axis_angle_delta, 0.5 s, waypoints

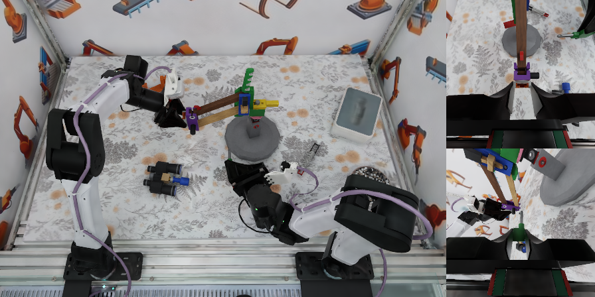R 246 -37 117, 96 25 -15, -4 -41 -91, 27. L 407 106 116, 1 -88 -47, -100 -1 0, 36. Camera -177 -3 948, 50 -1 -87, 0 -100 1

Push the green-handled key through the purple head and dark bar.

right position: 3.6 7.1 4.4; rotation: 0.97 -0.19 -0.12 18.0; gripper: 0.0
left position: 0.0 0.0 0.0; rotation: 0.91 0.35 0.23 0.1; gripper: 0.0
